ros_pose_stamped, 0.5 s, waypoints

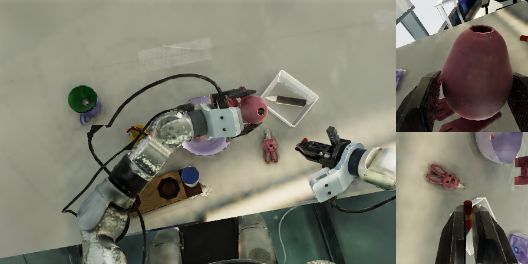R 236 -207 110, 42 55 -72, 67 35 65, 7. L 319 -119 146, 17 -95 -26, -92 -6 -38, 54. Camera 146 16 822, 21 -3 -98, -16 -99 0
right_pose: {position: {x: 0.2359, y: -0.2072, z: 0.1104}, orientation: {x: 0.436, y: 0.819, z: 0.366, w: 0.063}}
right_gripper: {position: 0.0069}
left_pose: {position: {x: 0.3193, y: -0.1188, z: 0.1463}, orientation: {x: 0.494, y: -0.621, z: 0.537, w: 0.287}}
left_gripper: {position: 0.0537}

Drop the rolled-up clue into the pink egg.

right_pose: {position: {x: 0.2440, y: -0.1883, z: 0.1504}, orientation: {x: 0.497, y: 0.696, z: 0.517, w: 0.013}}
right_gripper: {position: 0.0000}
left_pose: {position: {x: 0.3144, y: -0.1240, z: 0.1523}, orientation: {x: 0.482, y: -0.622, z: 0.541, w: 0.297}}
left_gripper: {position: 0.0130}
